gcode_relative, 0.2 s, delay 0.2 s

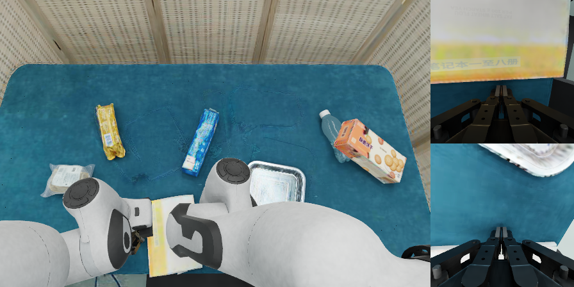R 307 14 23, -25 16 -96, -93 -31 19, 1. L 266 204 25, -18 -13 -97, -96 -21 21, 1. Camera 225 -7 880, 37 1 -93, 5 -100 1

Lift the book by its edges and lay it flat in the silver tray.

T1 G91 G1 X0.0 Y0.0 Z0.0 A0.0 B0.0 C0.0 S0.0
T2 G91 G1 X1.5 Y-4.7 Z-0.5 A0.0 B0.0 C0.0 S0.0
